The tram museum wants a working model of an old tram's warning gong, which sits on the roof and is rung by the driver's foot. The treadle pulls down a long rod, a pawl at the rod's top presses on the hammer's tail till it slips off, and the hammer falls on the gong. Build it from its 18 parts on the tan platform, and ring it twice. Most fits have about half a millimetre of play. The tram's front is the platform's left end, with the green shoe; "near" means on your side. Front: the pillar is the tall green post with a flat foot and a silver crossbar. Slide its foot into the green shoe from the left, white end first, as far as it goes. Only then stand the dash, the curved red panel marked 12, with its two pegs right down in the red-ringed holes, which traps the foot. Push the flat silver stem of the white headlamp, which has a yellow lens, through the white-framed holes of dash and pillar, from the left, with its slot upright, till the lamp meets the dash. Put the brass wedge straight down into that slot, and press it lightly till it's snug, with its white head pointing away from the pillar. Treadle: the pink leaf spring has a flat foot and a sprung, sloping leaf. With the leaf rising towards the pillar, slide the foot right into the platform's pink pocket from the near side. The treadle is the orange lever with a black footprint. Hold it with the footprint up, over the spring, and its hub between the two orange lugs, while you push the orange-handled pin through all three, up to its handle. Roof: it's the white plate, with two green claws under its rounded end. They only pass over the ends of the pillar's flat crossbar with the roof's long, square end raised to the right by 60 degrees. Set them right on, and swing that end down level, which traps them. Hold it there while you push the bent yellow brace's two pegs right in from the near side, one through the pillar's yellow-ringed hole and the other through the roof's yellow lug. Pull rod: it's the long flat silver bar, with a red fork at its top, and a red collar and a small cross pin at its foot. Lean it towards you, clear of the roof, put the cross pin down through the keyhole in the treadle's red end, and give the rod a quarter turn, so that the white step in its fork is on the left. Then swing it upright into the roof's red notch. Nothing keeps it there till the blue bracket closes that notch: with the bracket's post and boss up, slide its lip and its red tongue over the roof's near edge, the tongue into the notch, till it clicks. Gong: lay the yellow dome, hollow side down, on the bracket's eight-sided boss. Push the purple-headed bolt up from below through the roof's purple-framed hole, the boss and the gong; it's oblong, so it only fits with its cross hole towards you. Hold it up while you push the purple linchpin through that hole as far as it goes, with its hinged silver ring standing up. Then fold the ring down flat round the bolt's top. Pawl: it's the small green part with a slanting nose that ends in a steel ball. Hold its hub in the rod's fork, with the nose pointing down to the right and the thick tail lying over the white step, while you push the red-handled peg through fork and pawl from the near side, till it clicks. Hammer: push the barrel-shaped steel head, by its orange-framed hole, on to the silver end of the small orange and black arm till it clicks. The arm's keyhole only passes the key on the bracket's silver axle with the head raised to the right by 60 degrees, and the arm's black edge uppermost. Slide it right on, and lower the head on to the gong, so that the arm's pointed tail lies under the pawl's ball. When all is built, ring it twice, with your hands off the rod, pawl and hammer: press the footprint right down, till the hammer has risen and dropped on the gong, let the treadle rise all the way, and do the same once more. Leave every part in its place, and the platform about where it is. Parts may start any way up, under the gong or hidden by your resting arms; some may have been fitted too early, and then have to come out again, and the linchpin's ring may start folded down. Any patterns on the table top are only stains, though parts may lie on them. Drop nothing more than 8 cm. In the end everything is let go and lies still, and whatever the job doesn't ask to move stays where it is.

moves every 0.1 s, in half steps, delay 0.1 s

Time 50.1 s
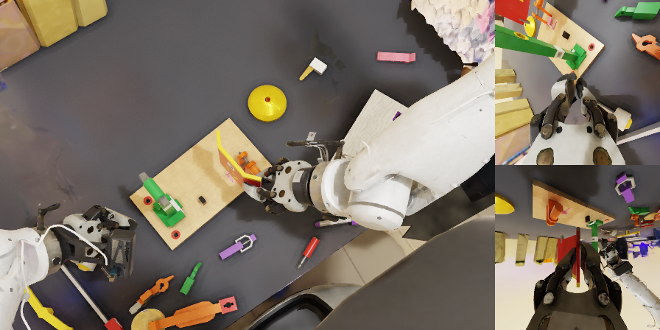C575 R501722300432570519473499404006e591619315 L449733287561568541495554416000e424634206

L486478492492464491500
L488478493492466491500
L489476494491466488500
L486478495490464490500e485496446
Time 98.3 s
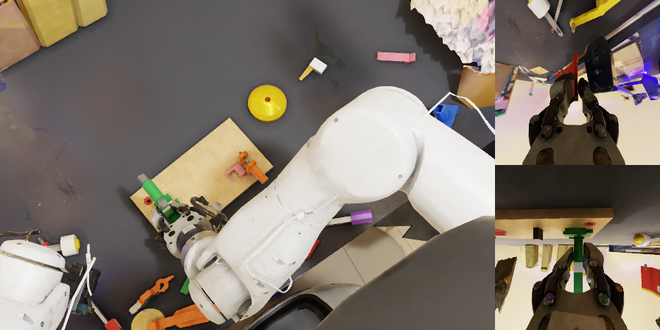C575 R465740294454570555423500436017e536638292 L406709263452586514473500404006e438590206

R506500505
hold
hold
R500500500
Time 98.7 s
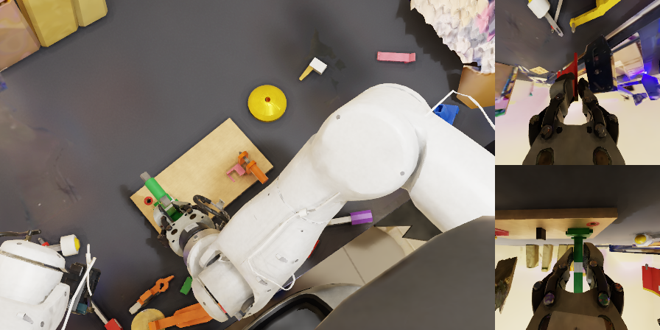C575 R466740295454570555423499436017e537638293 L406709263452586514473500404006e438590206

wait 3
R500500500500500500514
R500500500500500500513
R500500500500500500511
hold
hold
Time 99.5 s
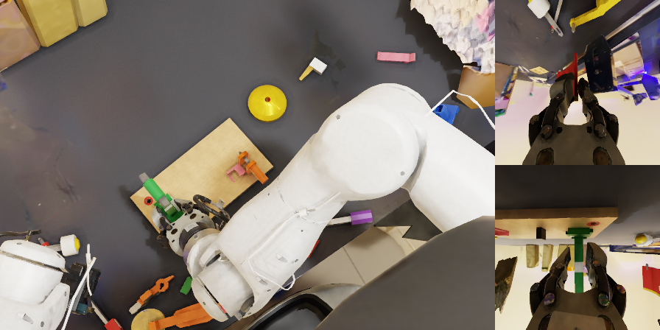C575 R466740295454570555423500436029e537637293 L406709263452586514473500404006e438590206

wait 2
R510484487
R521470476
R524460468
R524460468
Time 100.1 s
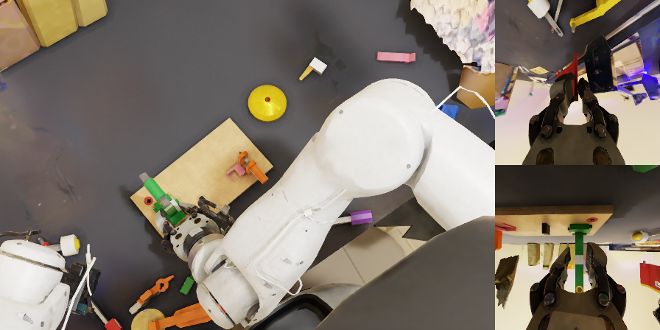C575 R469735291454570555423500436029e537635294 L406709263452586514473500404006e438590206

R513474480
R503490492e496484495
Re495490494
hold
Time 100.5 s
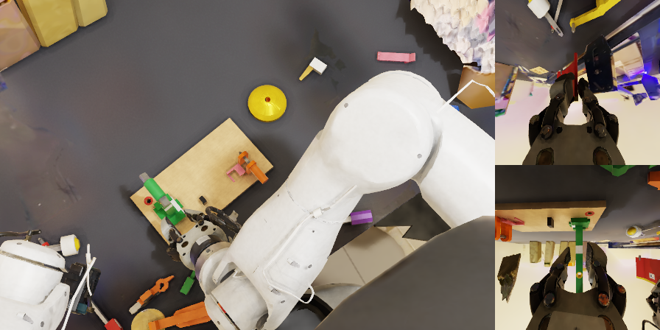C575 R471732289454570555423500436029e538632294 L406709263452586514473500404006e438590206

hold
hold
R520492513492512507500
R543484530486526515500
R554480541484532518500
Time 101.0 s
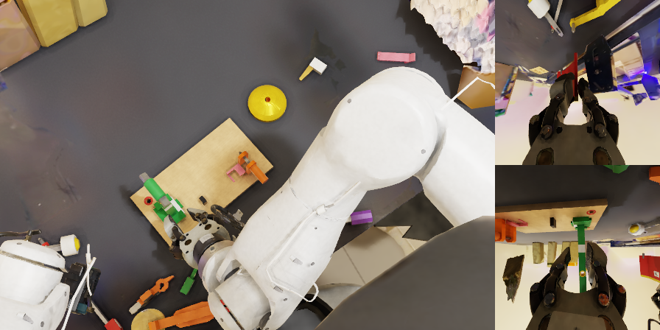C575 R475730291455570556418493443029e541631297 L406709263452586514473500404006e438590206

R552480537484530518500
R554478535485530516500
R555478536484530515500e549478532
R554478538482530517500e548474529
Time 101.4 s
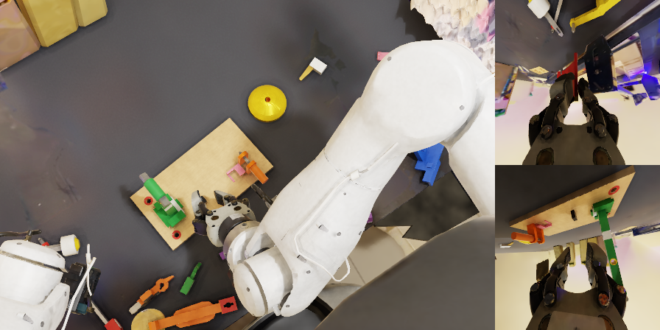C575 R486727298459571557410476465029e552630305 L406709263452586514473500404006e438590206

R553476542485530516500
R554478541485532516500
R554478538484532518500
R552478537484530518500e560476520
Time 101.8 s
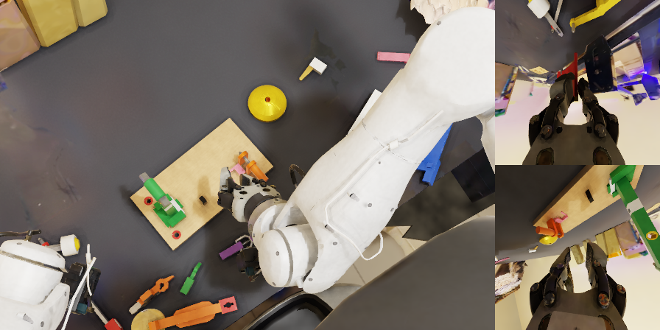C575 R497723305462573557408462488029e563626311 L406709263452586514473500404006e438590206

R554478538485530516500e561472515
R545480534489526514500 L529506492
R538486526490524513500 L556512485
R535488524489522512500 L576516482
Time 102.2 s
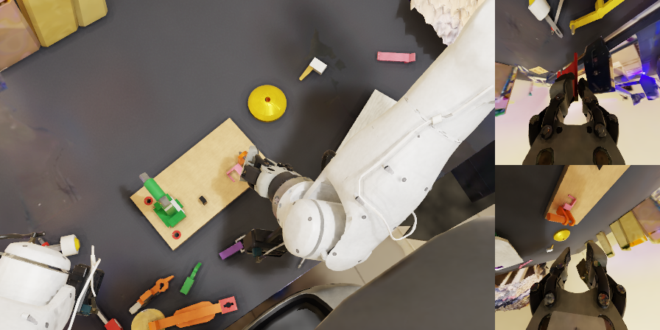C575 R506719311465574557413452510029e574623314 L411710261451586514474500404006e438590207

R521492516492512507500e522482501 L548510489
R516492515494512508500e518480499 L548512486
R521490518493516510500 L558512483
R529490522490522510500 L576518479
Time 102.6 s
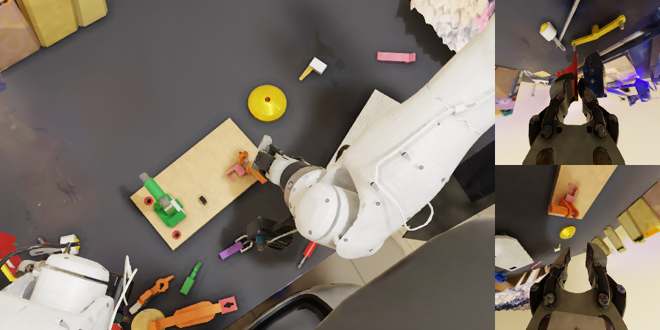C575 R511718314466576556418447522029e581621315 L422712258451586514474501404006e440590209

R518492513492514507500 L547512488
R513492512494512508500 L548514493
R519492514492518511500 L561516495
R524492518489522512500e536490499 L576520495
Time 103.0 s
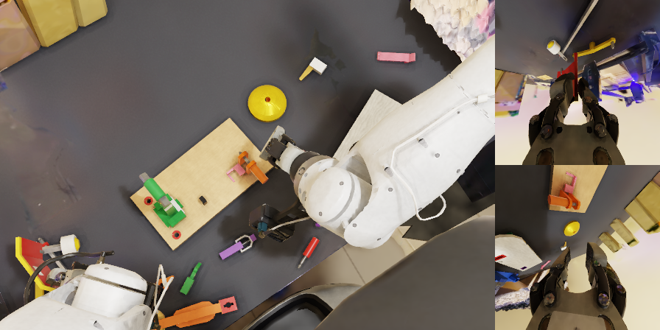C575 R515717317468577556425444534029e588621315 L433714256451586514474501404006e442592214

R520490517489520512500e534490498 L575520503
R520488520492520511500 L573522512e516532545
R522492517490520513500 L572522517e516536545
R521492516490522513500 L568522529
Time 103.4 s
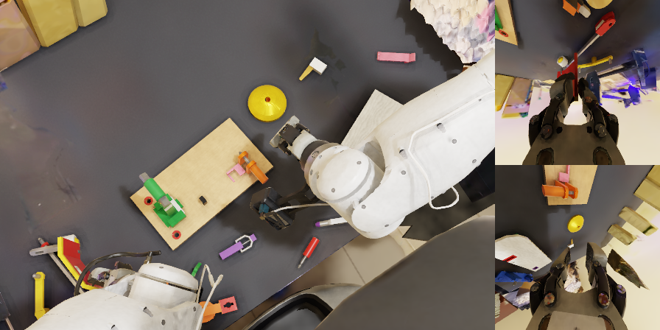C575 R519715320469578554435441549029e595620315 L447718257451586514473500404006e447596223

R520492517489522512500 L564522538
R518490516489520512500 L559522541
R520490517490520513500 L552520547499502502494
R520492517490522513500 L545520556
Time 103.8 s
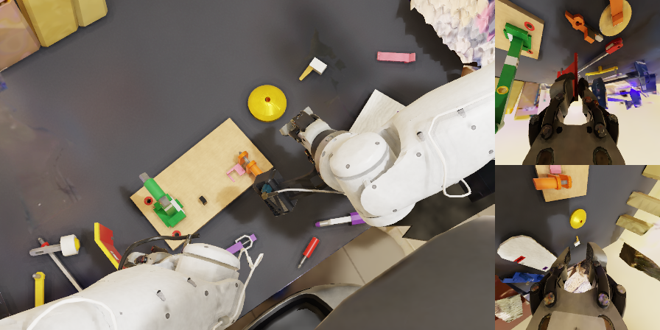C575 R523714323471580552448441562029e603622314 L458722265451586513473499404006e452602232

R520492517489522512500 L542520561e523542532
R518492516489520512500 L539518562e520544530
R515490516490520513500 L540520560
R516492515490522513500 L539520564
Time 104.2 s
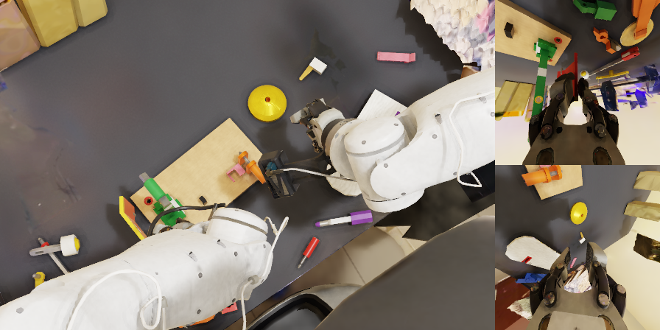C575 R527713326472582550463443573029e610623313 L466726277451586514472499404006e458609238

R510494510494514508500 L523512540
R512494511492516511500 L510504513
R517492518486526515500
R522492521484532518500 Le491510498
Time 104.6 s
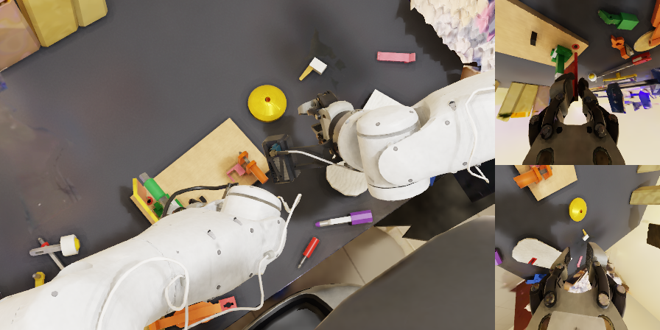C575 R529712327472583548476445580029e616625311 L468727282451586514472499404006e461613241

R519490522486532519500 Le490510497
R518494519484532518500
R516496519484530518500
R514496518485530516500
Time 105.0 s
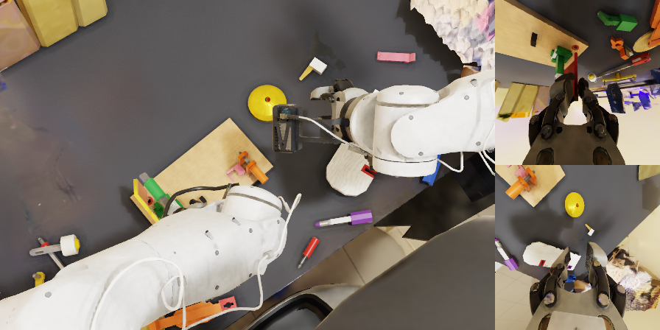C575 R533710331471585544504455589029e624628308 L469728282451586514472499404006e460613240

R514496515485532516500
R509498514484532518500
R509500514484532518500
R509500514484530518500
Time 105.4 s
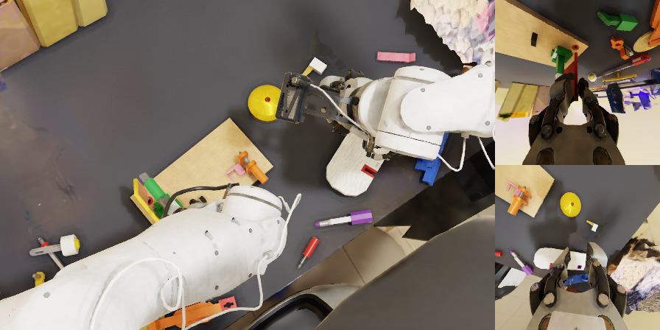C575 R535710333470586541530468590029e628630306 L469727282451586514472499404006e460614240

R509500512485530516500
R509500512485532516500
R507500510484532518500
R508500513484532518500
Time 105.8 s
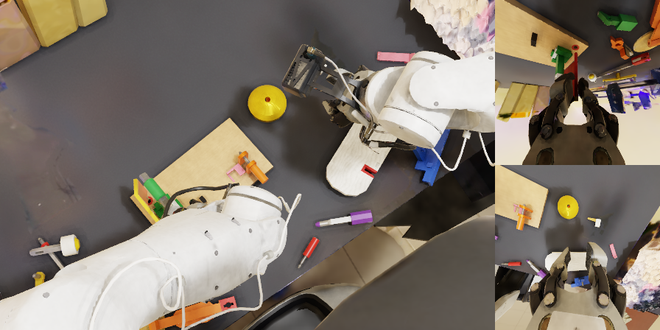C575 R536710335468587538552483584029e631632304 L469727282451586514472499404006e460614240

R509500514485530516500
R509500514485530516500 Le491508498
R509500512484532518500 Le491508498
R507502508490518510500
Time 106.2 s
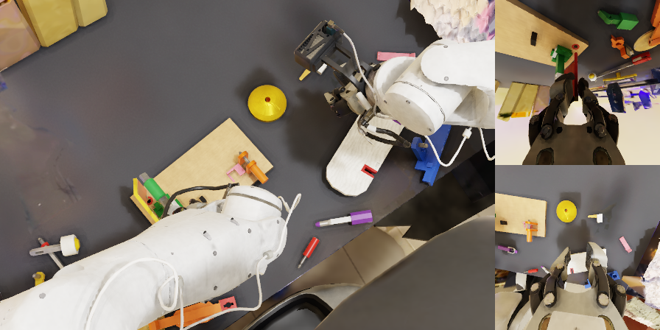C575 R536709337465587535568498573029e634634302 L469727282451586514472499404006e459614240

R504502505499506502500
hold
hold
hold
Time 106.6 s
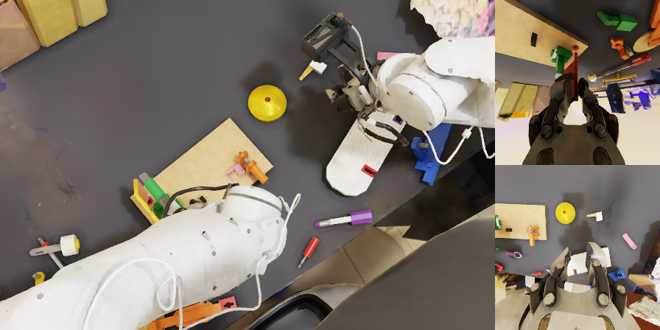C575 R537709338465587536572501569029e635635302 L469727282451586514472499404006e459615240

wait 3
L499506502502500504494
L499512502504502505494
L503516500502504507494
L500510497
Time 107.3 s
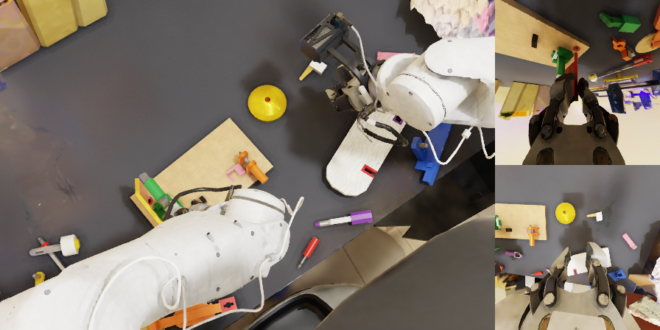C575 R537709338465587536572501569029e635635302 L469729282448584516471500404006e460616241

L500504500
hold
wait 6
L500506500500500497494
L500512500
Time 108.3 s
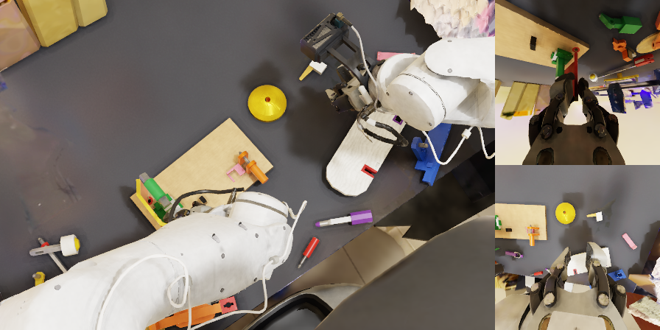C575 R537709338465587536572501569029e635635302 L469730282448584516471500404006e461617241

L498510499
L498512499
L500514500
L500500500
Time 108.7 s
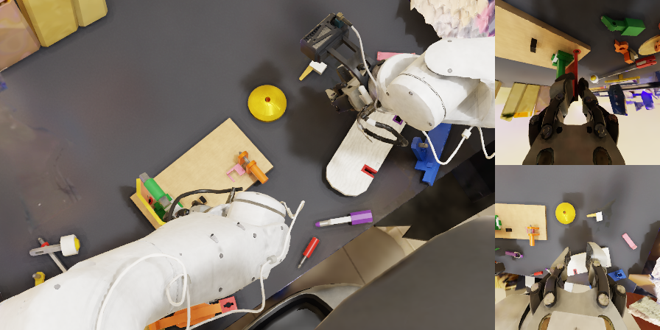C575 R537709338465587536572501569029e635635302 L468731284448584517470501405006e461618242

L500500500500500500494
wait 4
L500498500
L500496500
L501496498
hold
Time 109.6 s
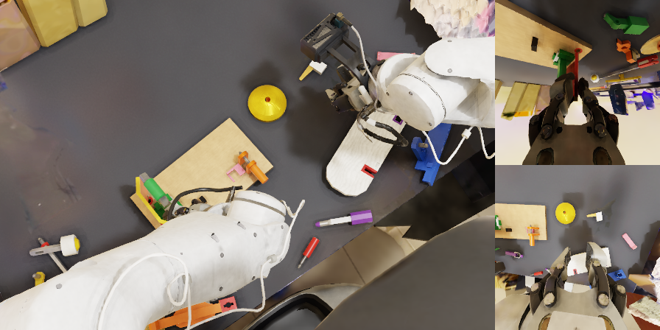C575 R537709338465587536572501569029e635635302 L468731283448584517470501405006e461618242

hold
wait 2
L502500497
L503502492502500497494
L502508494
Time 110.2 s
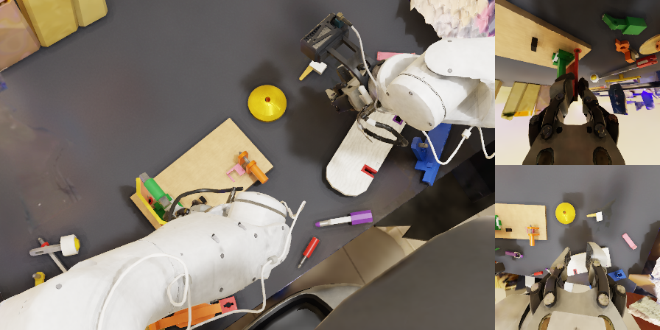C575 R537709338465587536572501569029e635635302 L469731283449584517470502405006e461618242

L500512497
L500512500
L500512500
L500500500
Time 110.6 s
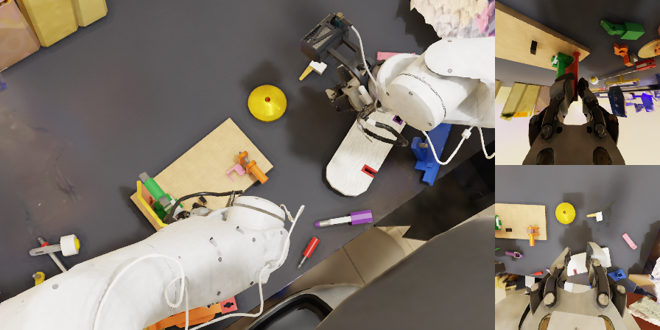C575 R537709338465587536572501569029e635635302 L469732282449584518470502404006e460618241

L500500500
hold
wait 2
L500508500
L500514500
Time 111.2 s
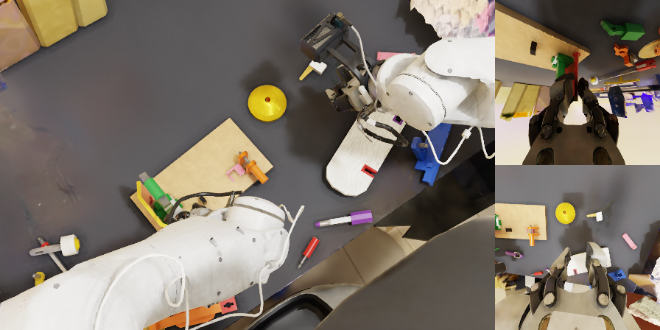C575 R537709338465587536572501569029e635635302 L469733282449584518470502405006e460619242

L500510500
L500504500
L500500500
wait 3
L500500500500500500514
L500500500500500500511
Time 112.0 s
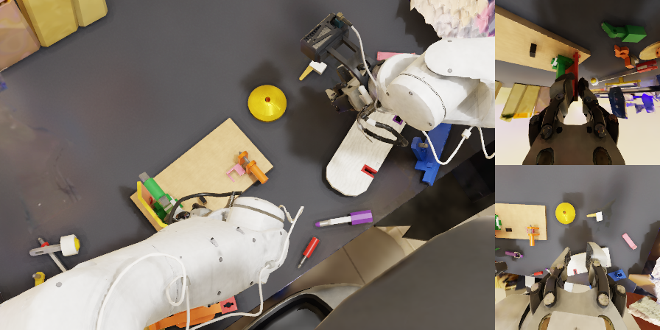C575 R537709338465587536572501569029e635635302 L469734283449584518470502405008e460619242

L500500500500500500509
hold
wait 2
L511482496
L523462492
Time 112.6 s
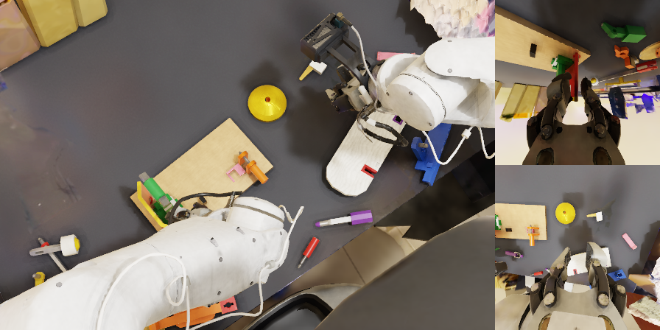C575 R537709338465587536572501569029e635635302 L469733282449584517471502404017e461618242

L533452492
L533450492
L520470497e496486495
L507490500e494500498
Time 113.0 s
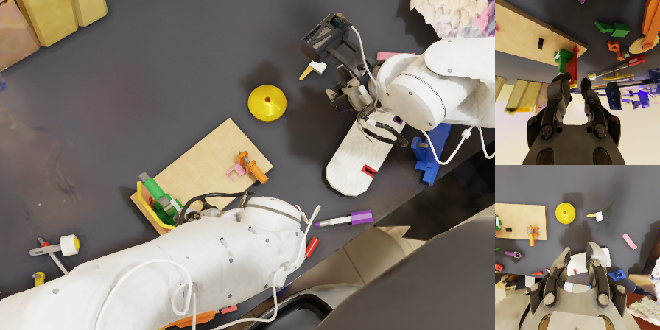C575 R537709338465587536572501569029e635635302 L474724281449584518470502405017e461613241

hold
hold
hold
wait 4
L507500470501496496537
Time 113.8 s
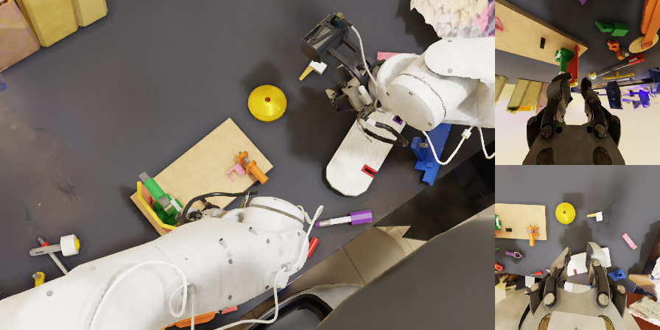C575 R537709338465587536572501569029e635635302 L474724281449584518470502405017e460613240

L511500441499490492537
L512500437496490492525
L490498447498488489507
L470498447498484486500
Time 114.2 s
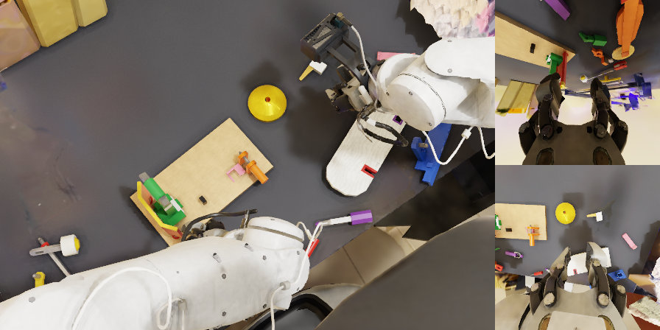C575 R537709338465587536572501569029e635635302 L476724271453587514477503403053e456612238

L442498464496482485500
L432500481496484485500
L433500493498484489500
L433500493498484489500
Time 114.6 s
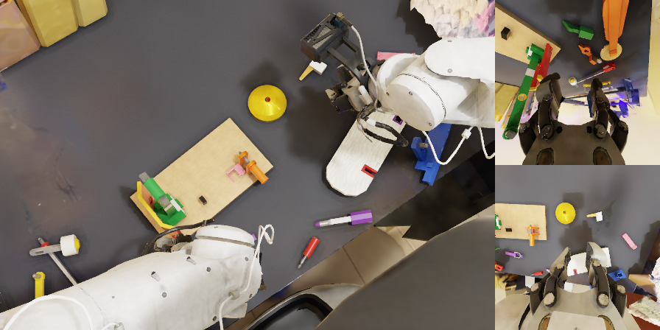C575 R537709338465587536572501569029e635635302 L464724264462592507489503401053e444609228

L428500496500484487500
L425498497500482487500
L425498497497482488500
L423500500497482488500
